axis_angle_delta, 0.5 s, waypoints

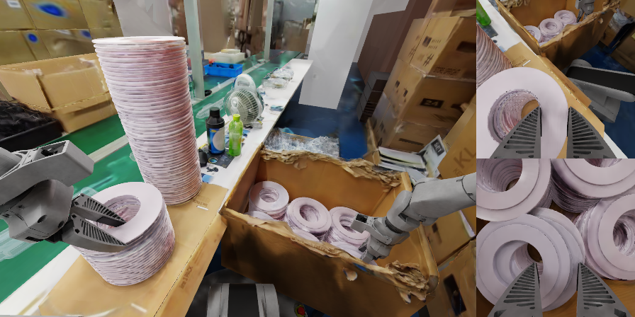R 263 -458 -203, 8 2 -100, 78 -62 5, 75. L 113 269 179, 20 -36 -91, -89 -46 -1, 50. Base. Camera -113 25 543, 81 -1 -59, 0 -100 2

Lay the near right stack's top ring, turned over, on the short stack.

right position: 0.1 0.0 -0.4; rotation: 0.77 -0.34 0.54 0.1; gripper: 7.6
left position: 0.1 0.0 -0.2; gripper: 4.0
base: 0.0 0.0 0.0
